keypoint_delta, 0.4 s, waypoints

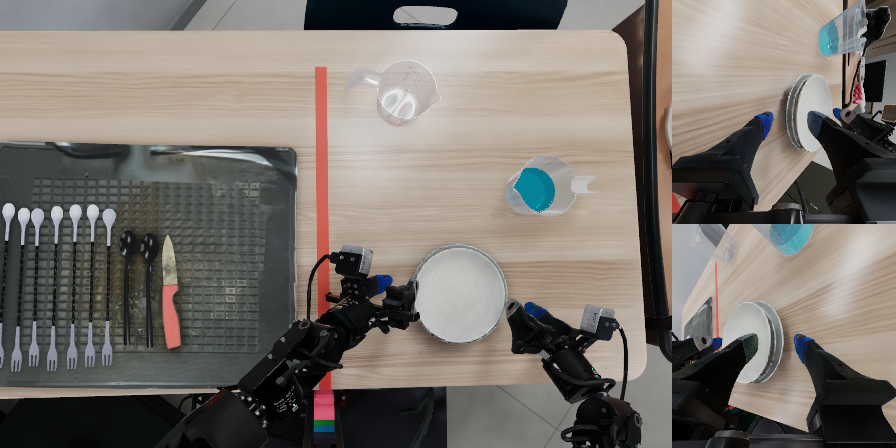R 321 804 -66, -32 62 71, 81 57 -14, 44. L 134 806 -31, 69 61 39, 70 -70 -13, 44. Camera 857, 4 100 7, 100 -4 0

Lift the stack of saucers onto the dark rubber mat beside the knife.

R479520500497498501504503499 L524515491503499499496506498
